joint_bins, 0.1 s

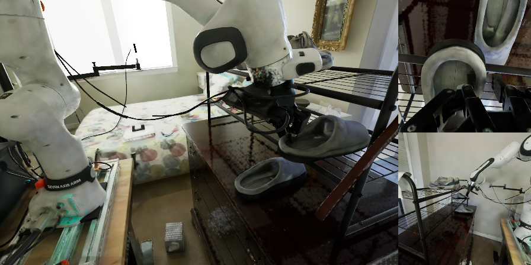R joints -8 4 -11 -127 25 152 -50, 595 -176 193, 39 8 -92, -22 98 -1, 32. Camera 279 -564 427, 19 89 -42, 97 -24 -7

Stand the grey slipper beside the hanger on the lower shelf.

128 128 128 128 128 128 128 94
